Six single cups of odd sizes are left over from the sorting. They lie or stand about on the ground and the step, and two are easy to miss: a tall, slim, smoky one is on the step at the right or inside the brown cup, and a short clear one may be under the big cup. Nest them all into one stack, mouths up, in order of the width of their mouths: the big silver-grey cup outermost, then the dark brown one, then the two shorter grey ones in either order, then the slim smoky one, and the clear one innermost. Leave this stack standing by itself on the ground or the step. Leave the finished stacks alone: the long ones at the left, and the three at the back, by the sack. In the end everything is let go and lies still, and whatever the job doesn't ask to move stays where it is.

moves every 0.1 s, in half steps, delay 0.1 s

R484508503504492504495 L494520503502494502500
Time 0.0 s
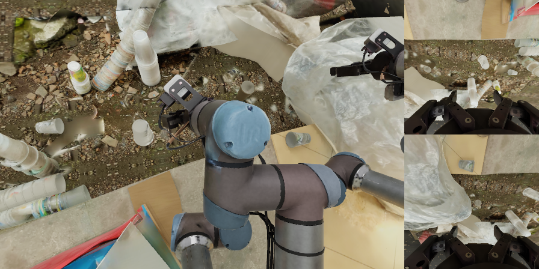C572 R631634349484587547405500469088 L510638307483588544406499466087

R467518505507486511495 L487538509502486502500
R429538510516468521489 L470584520505470506500
R396556515523452532489 L457624531509454511500
R368568517531440541488 L445662538513442515500
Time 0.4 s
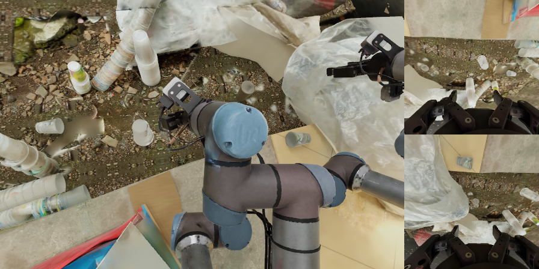C572 R626637350475584549408496461082 L508644308478587544409498459087

R350576518536430545489 L438684543515434517500
R340578515538426547489 L436698545515428517500
R336578513540426547489 L436706545515426517500
R337578509540426547489 L436710543515426517500
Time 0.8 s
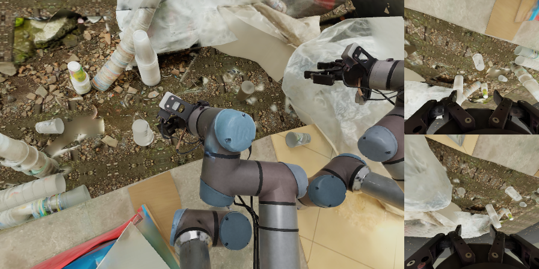C572 R607646353446569549425487436071 L500666314460583540424495435087

R337576503540426547489 L436712541515426517500
R340576497538428547489 L439712539514428519500
R340576491538428547489 L441712535514428519500
R343576485536430547489 L443710531514430519500
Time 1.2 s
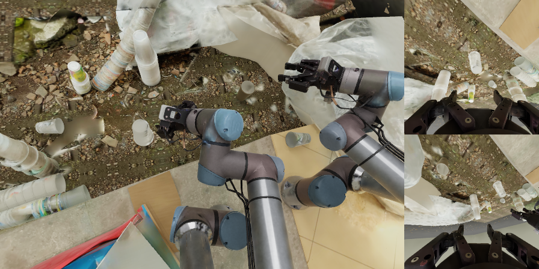C572 R586655354421548538451486414060 L493692319444577529448495414087

R343578481536430547490 L446710528515430517500
R352576476533434543493 L450698524515434517500
R360576470531438539494 L452688520513440515500
R386562472525450532500 L461652513511452513500
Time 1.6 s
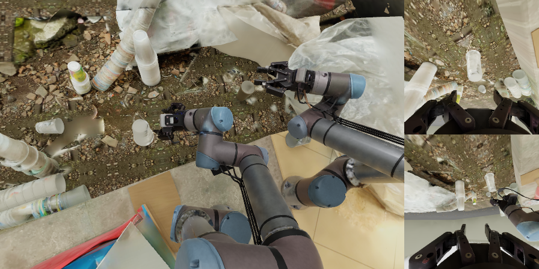C572 R567663352406528518479493403050 L486716323432572515475497403087

R412552477520462526500 L469620509509462511500
R441536483515476517500 L479578506505476506500
R465522489509486511500 L488546503504484504500
R480512494504492504500 L494524503502492502500
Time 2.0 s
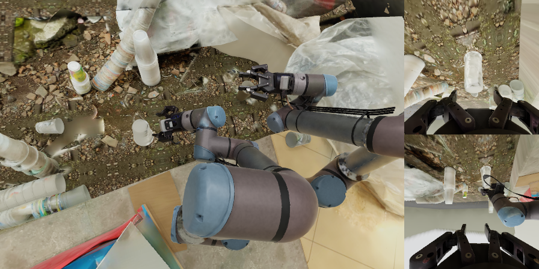C572 R557669350402517506494500400048 L483730324427568507490500401087

R490506497 L496512502
R496504500 L498504502
hold
hold
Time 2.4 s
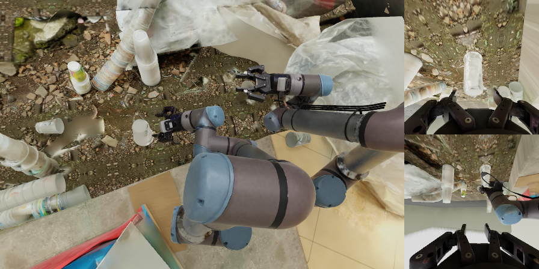C572 R556670349401516504496500400048 L483731324427568506491500400087

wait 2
L488512505
L475526508
L453546510
L435564511
L425572510
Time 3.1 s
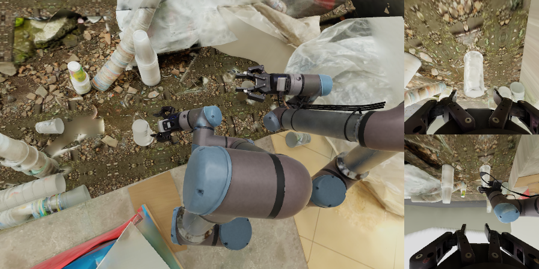C572 R556670350401516504496500400048 L479734325427568506491500400087

L421574508
L429568506
L439560505
L454546502
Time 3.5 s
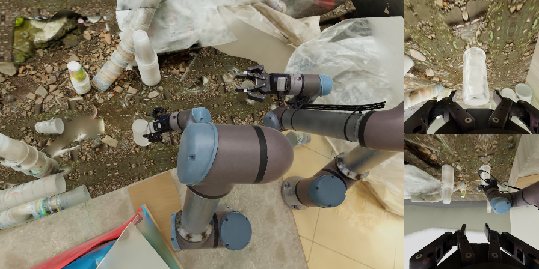C572 R556670350401516504496500400048 L470743326427568506491500400087

L466534501
L478522500500500500460
L486514501500500500460
L492508501500500500460
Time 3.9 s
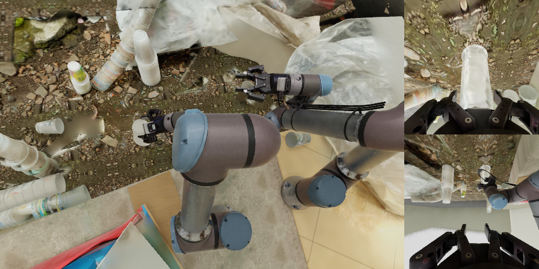C572 R556670350401516504496500400048 L466747326427568506492500400087

L496506500
L498504500500500500460
L500504500500500498460
L502504500500500498460
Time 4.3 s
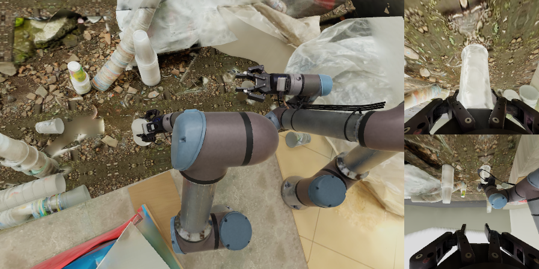C572 R556670350401516504496500400048 L465747326427568506492500400074

L502504500
L502504500
L502504500
L502486500
L504466500
L504426500
L502388500
L502360498
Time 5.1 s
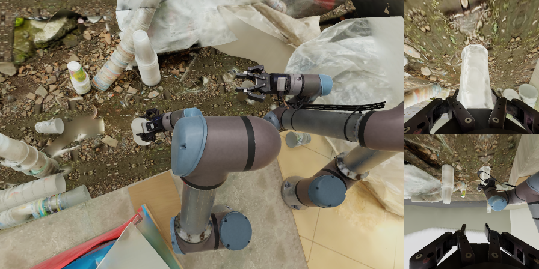C572 R556670350401516504496500400048 L465740326427568506492500400074

L502344498
L506346500497500486490
L512354505496500470490
L531376513495500439490
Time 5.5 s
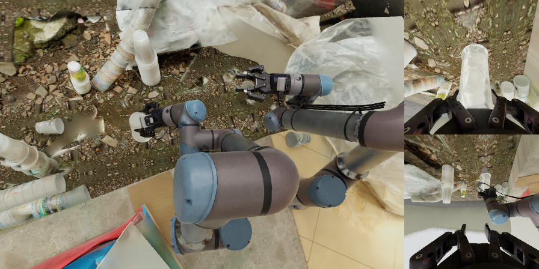C572 R556670350401516504496500400048 L466724327429570506492500400074

L548392522493498415490
L573402534493498395490
L593404544494496383490
L612400555492496377490
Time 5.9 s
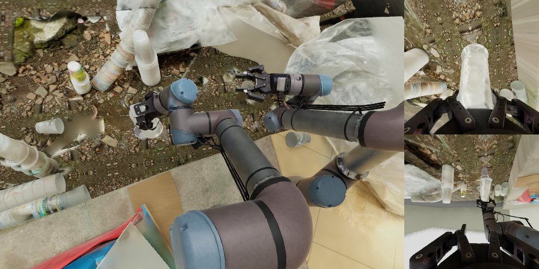C572 R556670350401516504496500400048 L473711331464593502493499400074

L625394563492496375490
L637392570492496375490
L642392574492496375490
L644390576492496375490
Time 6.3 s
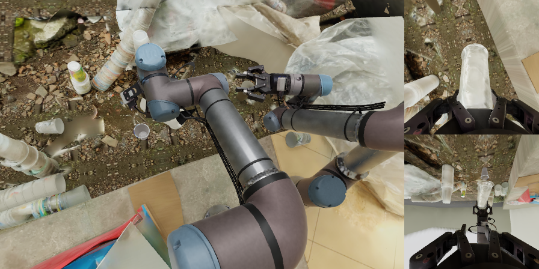C572 R556670350401516504496500400048 L487701338509600498494499400074

L644392578492494375490
L632398573492494381490
L619406568493494387490
L592424556493494409490
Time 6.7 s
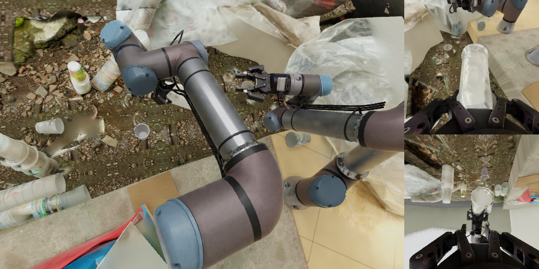C572 R556670350401516504496500400048 L504689346556582495494498400074

L571440544496496429490
L544460530498496454490
L527476518498498472490
L513488509499498486490
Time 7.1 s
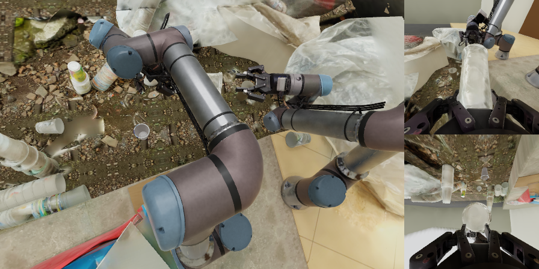C572 R556670350401516504496500400048 L512682351578563495495498400074

L508494505501500492490
L504498502
hold
hold
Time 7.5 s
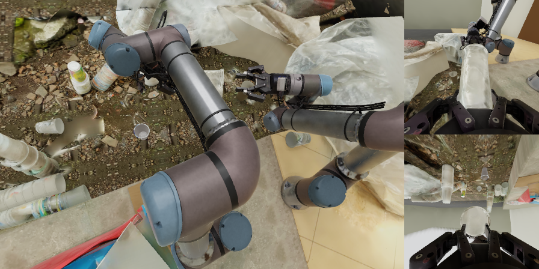C572 R556670350401516504496500400048 L513682351579561495495498400074

hold
hold
hold
hold
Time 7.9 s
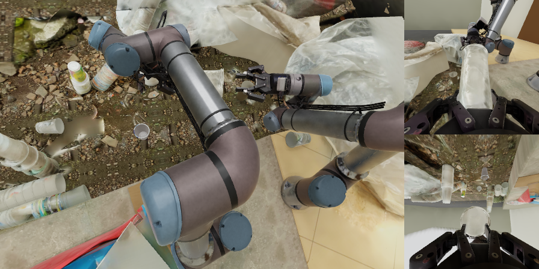C572 R556670349401516504496500400048 L513682352579561495495498400074

R480504498502502502500
R462510497502504504500
R434516497502506504500
R412520499502506504500
R407518502502506504500
R409516503
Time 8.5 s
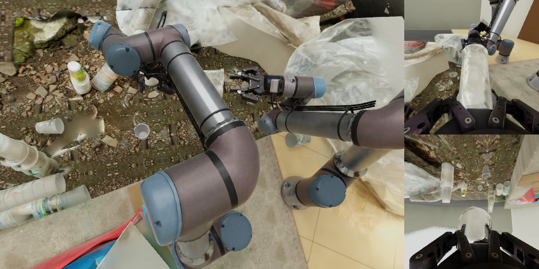C572 R548672349401515506494501400048 L513682352579561495495498400074

R427512504
R442510503
R462506503500500500539
R476504502500500500539
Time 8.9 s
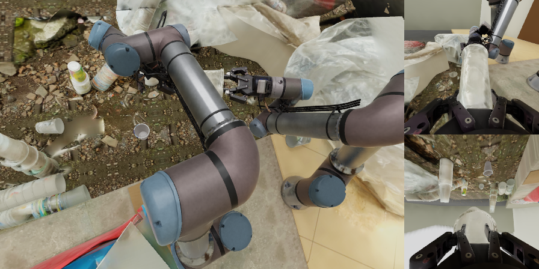C572 R540673349401514507493501400048 L513682352579561495495498400074

R486502501500500500539
R492502501498500500539
R496502502498500500524
R498502500498500500521
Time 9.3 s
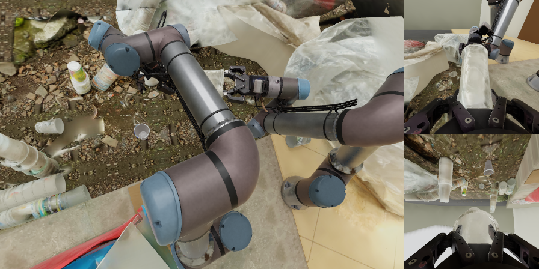C572 R538673350401514508493501400067 L512682351579561495495498400074

R498502500500500500521
R498502500500500500521
R498502500500500500521 L502498500500500500514
R498502500500500500521 L502500500500500500514
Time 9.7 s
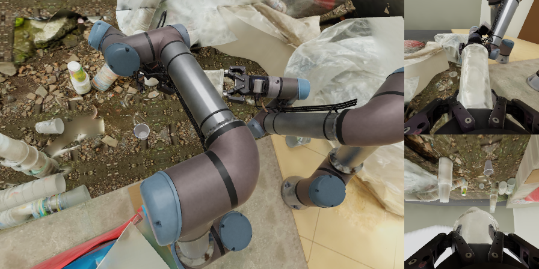C572 R538673350401514508492501400067 L512682351579561495495498400074

R498502500500500500521 L502498500500500500514
R498502500500500500521 L502498500500500500514
R500500500500500500521 L488488501500500500511
R500500500500500500521 L474476502
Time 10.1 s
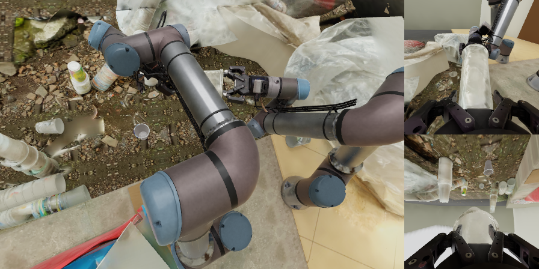C572 R538674350401514508492501400067 L512682352579561495495498400087

R498514500499500492521 L444454503
R498526502499500486521 L417438505
R494558501497498468521 L407430504
R492584501498498452521 L405428504
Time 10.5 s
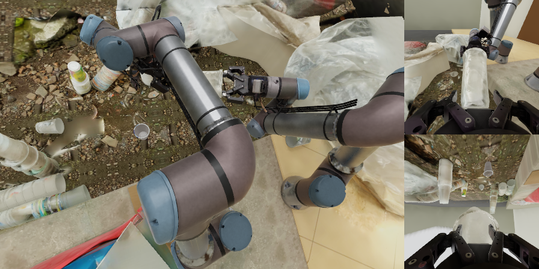C572 R538676350402518508492501400067 L505676352579561495495498400087

R490616501496498431521 L421440504
R490638501495498415521 L438454501
R490654499496498405521 L460470501
R492662497494496397521 L476484500
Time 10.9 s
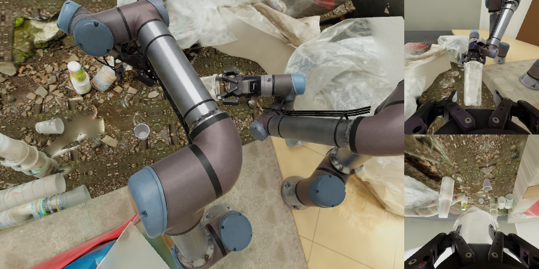C572 R536690351411545507493500400067 L496669353579561495495498400087

R494662498495496393521 L488492499
R494662498495496389521 L494496500
R496660498493496385521
R496656498494496383521
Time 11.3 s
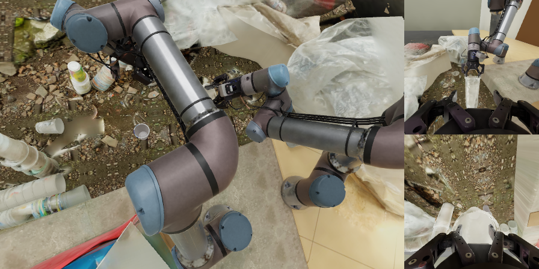C572 R534713351444583504494500400067 L495668353579561495495498400087

R498646500495496389521
R498634500495496395521
R500606502495496415521
R500582502497498434521
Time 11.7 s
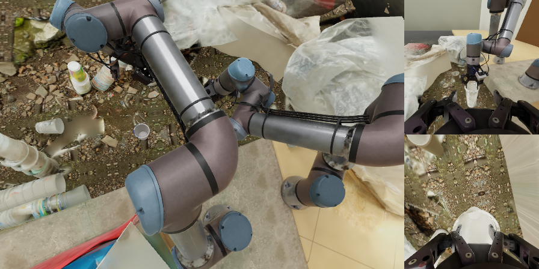C572 R534728351481598501495500400067 L495668353579561495495498400087

R500552502498498456521
R500530500498498474521
R500516500499500486521
R500508500501500492521
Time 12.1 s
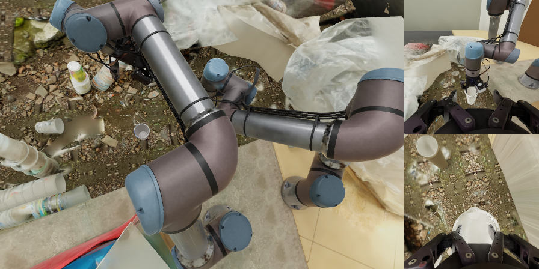C572 R534734351498600500496500400067 L495668353579561495495498400087

R500504500500500496521
R500502500500500498521
R500502500500500500521
R500500500500500500521
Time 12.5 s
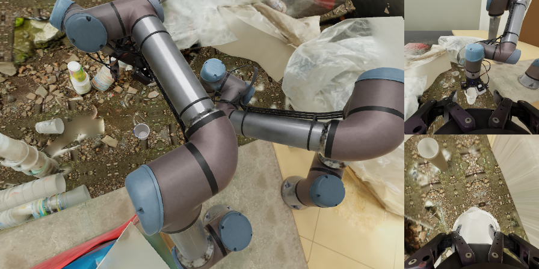C572 R534734351500600500496500400067 L495668353579561495495498400087

R500500500500500500521
R498514500500500500521
R496526500500500500521
R494540500500500500521
R494548500500500500521
R496544500500500500521
R498536500500500500521
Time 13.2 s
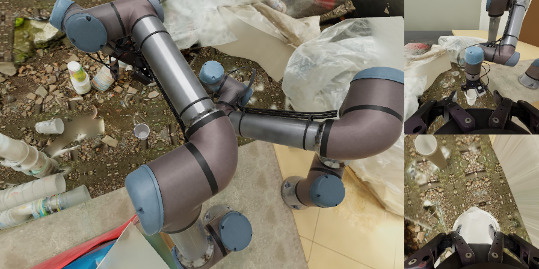C572 R533739351499600500496500400067 L495668353579561495495498400087

R500524500500500500482
R500514500500500500482
R500508500500500500482
R500504500
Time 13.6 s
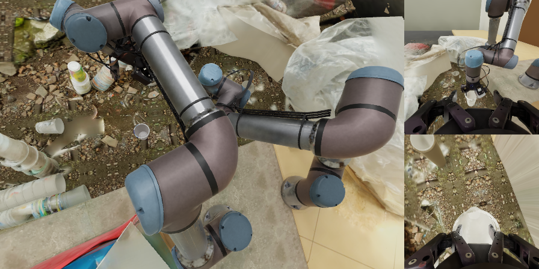C572 R533741351499600500496500400067 L495668353579561495495498400087

R502504500
R502502500500500500492
hold
hold
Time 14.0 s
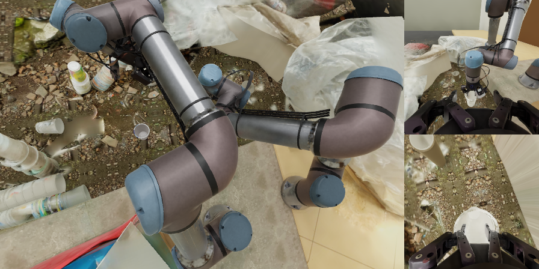C572 R533742351499600500496500400049 L495668353579561495495498400087

hold
hold
hold
hold
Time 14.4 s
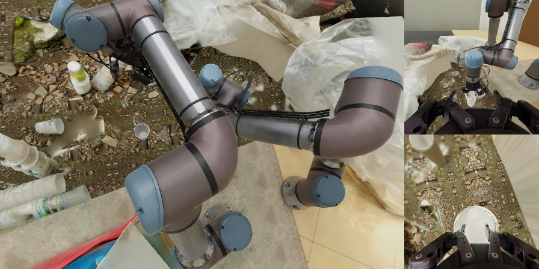C572 R533742351499600500496500400049 L495668353579561495495498400087

hold
R500476500
R500456500
R502404500 L518512505502506504493
R502360502 L535524513505512506493
R555382509506490502500 L578552527513526515485
R609416515512478505500 L615574540520538522485
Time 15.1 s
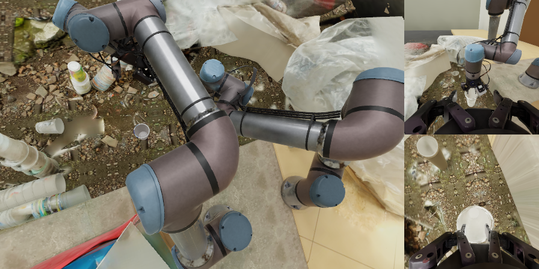C572 R534731351500600500497500400049 L497670354578562493492499400081

R662458511513472507500 L646596550526548528484
R696490504515470507500 L668610558529556533485
R714500490515470507505 L680618561533560535484
R723502476513472507505 L687622564533562537485
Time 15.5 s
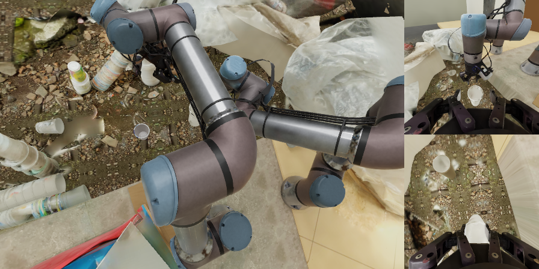C572 R553725352496600506508506400049 L515681360568572486472507404066

R724494462513476507512 L689622566535562537484
R725486452511478507511 L691624566535562537485
R722474440512480505514 L691624566535562537484
R718466434510482505513 L691624568533562537485
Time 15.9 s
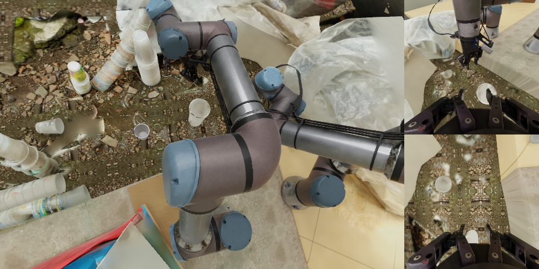C572 R580724348493599510518512402061 L538697368551584481447514416051

R713456425510484505513 L691624568533564537484
R707450419508484505513 L691624568533564537485
R702442412506488502513 L691628568533564537484
R696436406504490502513 L691626568533564537485
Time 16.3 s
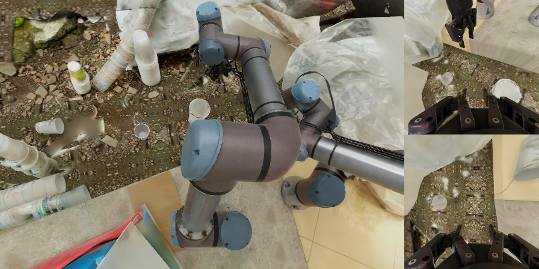C572 R606718339490599514524516404073 L560711376532593482425514435036

R693428402504494502513 L693626568533564537486
R689424399502496500513 L693626568533564537486
R675422400502498500508 L683620565531560535493
R663424403500498500507 L671614562529556533495
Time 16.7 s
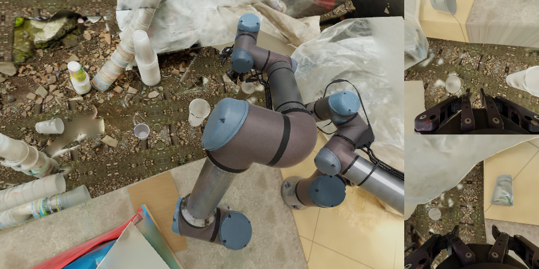C572 R629709328489598515526517405086 L583726384514598489409508459023

R629436420 L638592550524546526500
R600448436 L611570541520536522500
R564464457 L572546528513524513500
R538478475 L545528518509514509500
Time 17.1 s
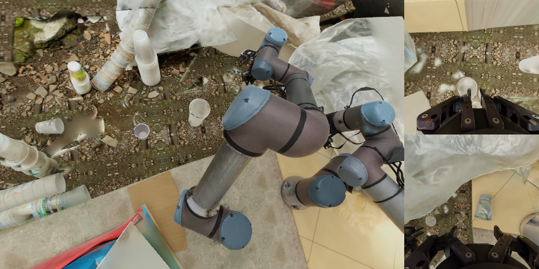C572 R644702319489598515527517405088 L599737390502600498403501477022

R519486486 L523514510506508504500
R508492495 L511508507
R502494498 L506504504
L504504502
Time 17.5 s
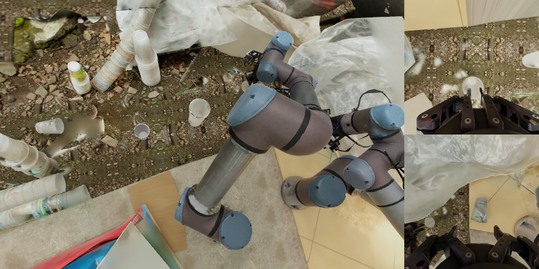C572 R647701317489598515527517405088 L602738391500600500402500480022

L502504502
L502502500
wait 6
L502520502
L504538502
L506568504
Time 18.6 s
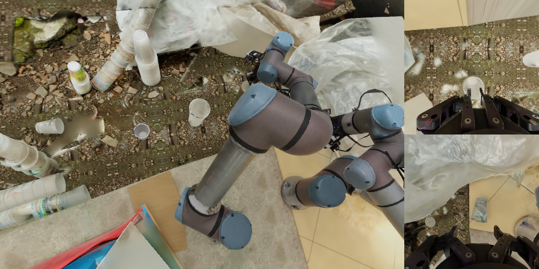C572 R647700317489598515527517405088 L602739391500600500402500481022

L506590502
L504596502
L502592500
L500576500
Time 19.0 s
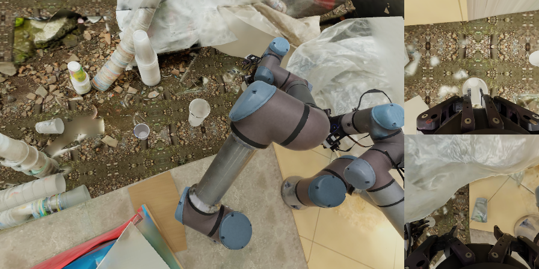C572 R647700317489598515527517405088 L603749392500600500402500481022

L500558500
L500538498498498500540
L500524498498498500540
L500514498500500500540
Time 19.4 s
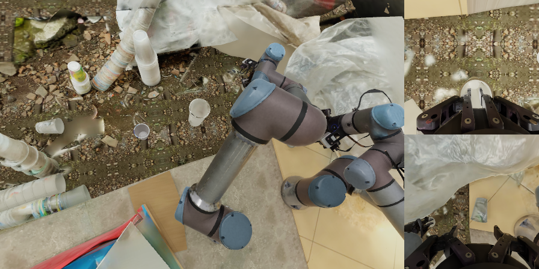C572 R647700317489598515527517405088 L603756392500600500402500481022

L500508500500500500540
L500504500500500500540
L500502500500500500540
L498502500500500500540
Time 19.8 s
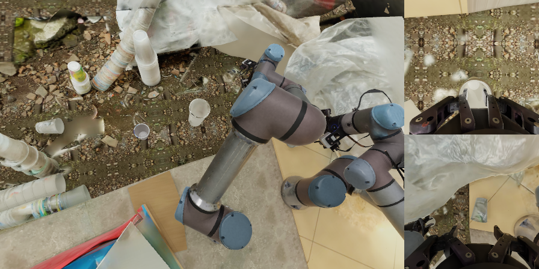C572 R647700317489598515527517405088 L603757392500600500402500480039

L498502500500500500540
L498486498500500500540
L498468498500500500540
L498428498500500500540
L498390500500500500540
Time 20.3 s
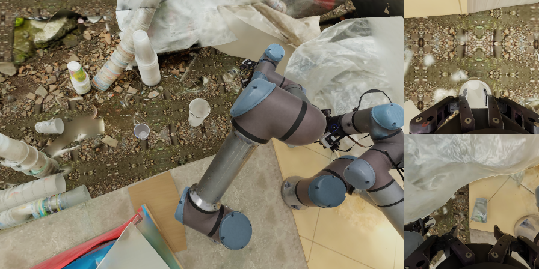C572 R647700317489598515527517405088 L603755392500600500402500481039

L496356500500500500540
L496332502500500500540
L478320478500500500540
L458314454500500500540
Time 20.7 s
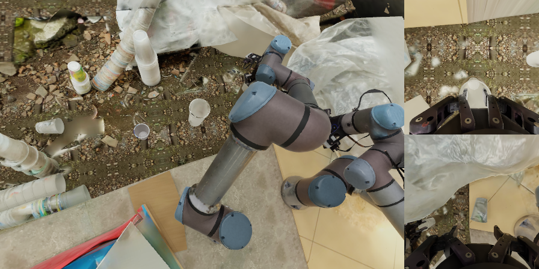C572 R647700317489598515527517405088 L602739391499600499402499481039

L427366414500498498540
L400420377500498498540
L387500358500498500540
L386558352502500500540
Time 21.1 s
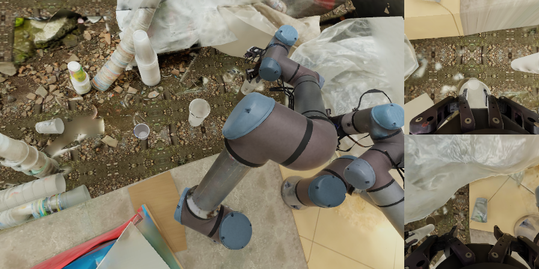C572 R647700317489598515527517405088 L594724381500600499402500480039

L399614367502500500540
L413652386502500500540
L439658419500500500540
L458652446500500500540
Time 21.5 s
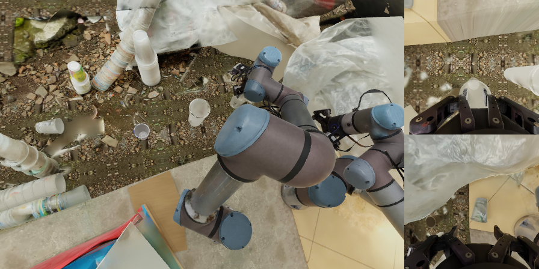C572 R647700317489598515527517405088 L582738366500600500402500480039

L475628466500500500540
L486600481500500500540
L493572489500500500540
L494550496500500500540
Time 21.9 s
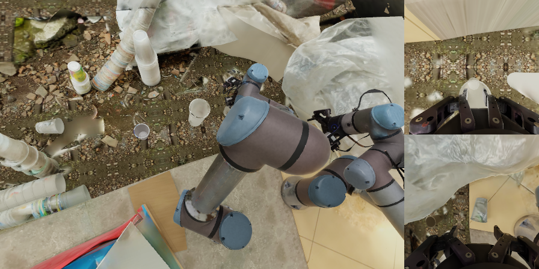C572 R647700317489598515527517405088 L579753362500600500402500481039

L496532498500500500484
L496518500500500500484
L498510500500498500484
L498504500
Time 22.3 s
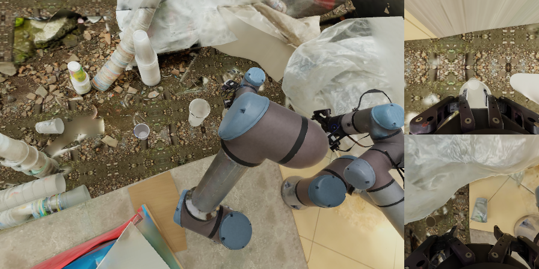C572 R647700317489598515527517405088 L579756362500600500402500481039

hold
hold
L498500498500500500489
hold
